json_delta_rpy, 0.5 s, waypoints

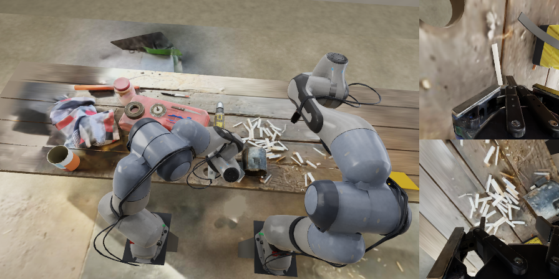R 502 -347 338, -1 1 -100, -83 56 1, 79. L 404 -52 14, 57 2 -82, 82 8 57, 0. Camera -96 30 1200, 46 2 -89, 8 -100 2

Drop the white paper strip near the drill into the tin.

{"right": {"position": {"x": 0.1, "y": 0.7, "z": -0.5}, "rotation": {"roll": 0.4, "pitch": -0.4, "yaw": 0.4}}, "left": {"position": {"x": -42.3, "y": 20.2, "z": -4.9}, "rotation": {"roll": 1.5, "pitch": 0.6, "yaw": 0.4}}}
